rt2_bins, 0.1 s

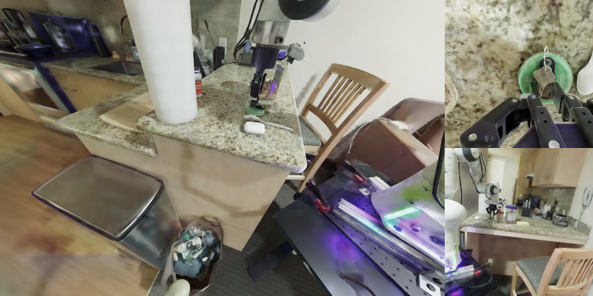R 469 230 32, -1 1 -100, -65 76 2, 23. Camera 97 571 239, 64 -38 -67, -47 -88 6

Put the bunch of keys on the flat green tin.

0 128 128 128 128 128 128 255
